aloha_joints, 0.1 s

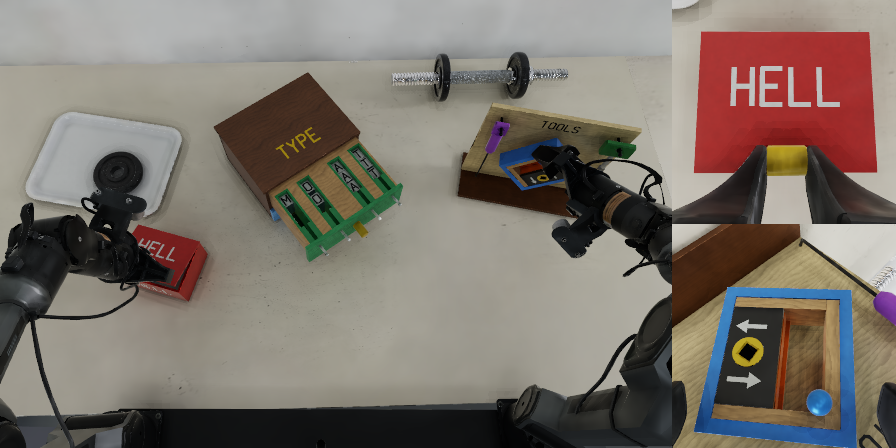R joints -32 93 -44 -95 -40 -63, 377 -382 146, 76 23 -61, 31 70 65, 103. L joints 2 77 -41 -7 47 24, 248 293 118, 19 -6 -98, -31 -95 0, 22. Camera -1 -4 865, 38 -2 -92, -3 -100 1
[0.041, 1.351, -0.722, -0.116, 0.821, 0.426, 0.21, -0.558, 1.625, -0.770, -1.663, -0.693, -1.097, 0.99]

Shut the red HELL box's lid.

[0.073, 1.312, -0.645, -0.164, 0.728, 0.485, 0.11, -0.565, 1.615, -0.765, -1.686, -0.700, -1.067, 1.00]
